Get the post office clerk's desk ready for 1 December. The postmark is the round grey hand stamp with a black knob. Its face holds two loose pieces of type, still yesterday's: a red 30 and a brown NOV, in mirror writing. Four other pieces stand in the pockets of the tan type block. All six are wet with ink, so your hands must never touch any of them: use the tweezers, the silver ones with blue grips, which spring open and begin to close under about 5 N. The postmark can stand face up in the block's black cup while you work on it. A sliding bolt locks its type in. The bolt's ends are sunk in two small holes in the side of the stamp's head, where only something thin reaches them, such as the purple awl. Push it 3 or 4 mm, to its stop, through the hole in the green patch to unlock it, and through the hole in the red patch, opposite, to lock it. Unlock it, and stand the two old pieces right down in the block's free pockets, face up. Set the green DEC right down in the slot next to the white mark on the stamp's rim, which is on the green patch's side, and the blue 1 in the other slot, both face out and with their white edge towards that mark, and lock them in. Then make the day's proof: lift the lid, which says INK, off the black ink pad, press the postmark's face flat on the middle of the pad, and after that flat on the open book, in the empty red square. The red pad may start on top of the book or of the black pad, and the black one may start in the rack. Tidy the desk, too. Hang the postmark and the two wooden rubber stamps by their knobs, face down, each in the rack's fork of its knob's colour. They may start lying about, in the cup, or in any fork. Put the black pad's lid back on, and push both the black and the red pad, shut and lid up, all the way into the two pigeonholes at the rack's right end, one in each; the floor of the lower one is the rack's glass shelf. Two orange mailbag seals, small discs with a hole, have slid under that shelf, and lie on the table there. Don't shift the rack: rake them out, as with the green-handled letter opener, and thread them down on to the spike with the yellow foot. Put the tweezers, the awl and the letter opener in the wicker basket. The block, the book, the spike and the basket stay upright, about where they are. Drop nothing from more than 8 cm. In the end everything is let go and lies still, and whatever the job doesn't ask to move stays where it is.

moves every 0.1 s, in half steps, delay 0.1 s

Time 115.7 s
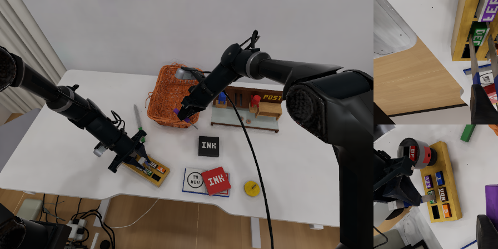C556 R498625339441579482554556563013 L471646309550581471552499585021

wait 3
L500502498498502500500
hold
L500502500496504502500
L500500502496504502500
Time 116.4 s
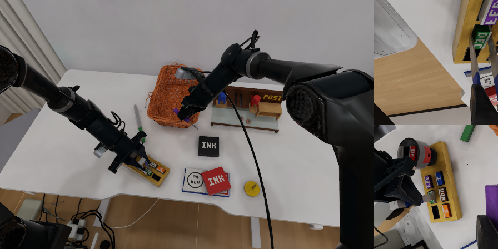C556 R498625339441579482554556563013 L471647309550581470552499585021

L502500500494504503500
L504500496494504501500
L504498496494504501500
L503498494
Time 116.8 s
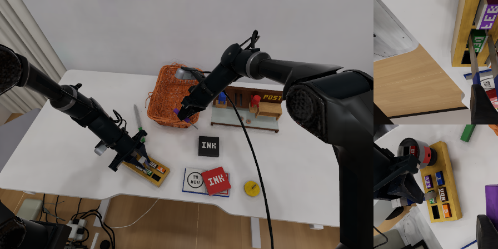C556 R498625339441579482554556563013 L471648310548582469553501585021

L501498494496504500488
L501498494496502500488
L502498496498502498492
L502498496498500498493
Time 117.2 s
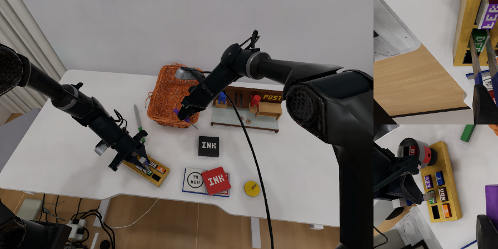C556 R498625339441579482554556563013 L471648310547582467554502584017

L502498496498502498493
L502492496
L502484496
L502474496
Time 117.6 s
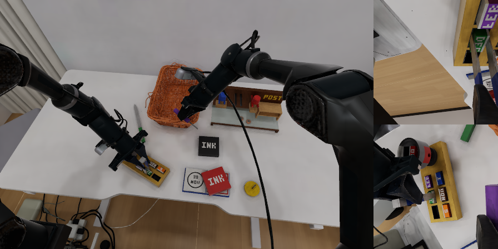C556 R498625339441579482554556563013 L471647310547582467555503584017

L502466496
L498450486504512500490
L495440478510524499490
L487446461518550500490
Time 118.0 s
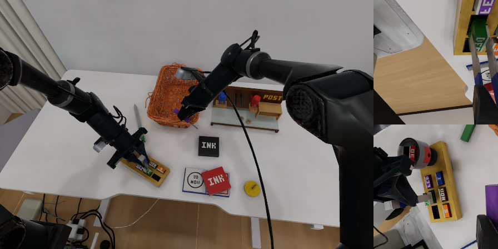C556 R498625339441579482554556563013 L472641308546582465559501581017

L476460450526568501490
L465468446534582502490
L458468449538592499490
L455466457540596499490
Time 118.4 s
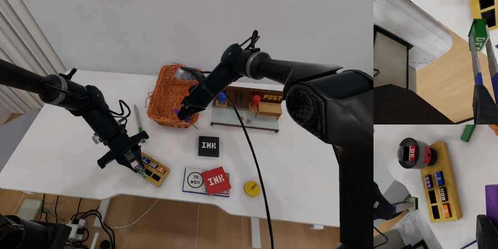C556 R498625339441579482554556563013 L468634300531587462587491549017

L452464465540596499490
L449462476542596501490
L448462482542596501490
L449462494543598503490
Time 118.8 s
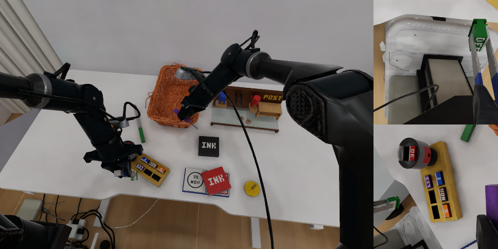C556 R498625339441579482554556563013 L462629295514594469599485500017

L450462500543598505490
L453462512543598507490
L454464520541596509490
L459466529538596514490
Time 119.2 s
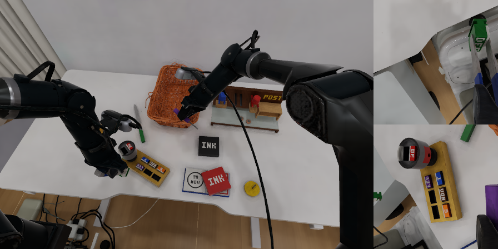C556 R498625339441579482554556563013 L454622294499599487584494445017

L462468535536598518490
L469472544533598524490
L474476549530598529490
L482482554524596533490
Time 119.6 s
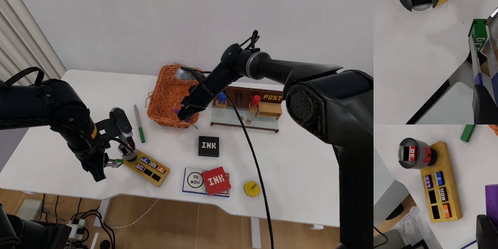C556 R498625339441579482554556563013 L446617300485598511535516408017

L491484559521596538490
L504494564515594543490
L514502567510592547490
L524512568506590552490
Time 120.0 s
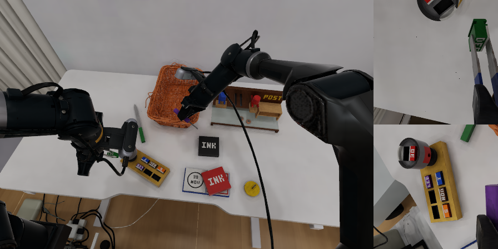C556 R498625339441579482554556563013 L444616307475593528486525404017

L530518565502588554490
L537526558498584555490
L541532554496578553490
L531534539496556535490
